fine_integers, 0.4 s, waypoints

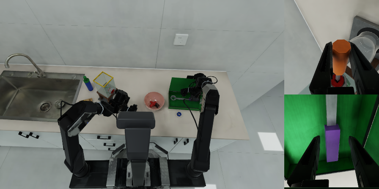R 461 -394 41, 16 -1 -99, 98 -8 16, 37. L 379 84 143, 67 -24 -70, -60 39 -70, 22. Camera -95 -14 981, 52 -1 -85, 0 -100 1
46106,-39429,4087,22213,20478,1614,3744,37882,8408,14262,-12700,21702,-8033,2191

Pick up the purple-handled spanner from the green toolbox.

46059,-39268,1891,22250,20509,1591,3650,37920,8360,14330,-12697,21680,-8063,0
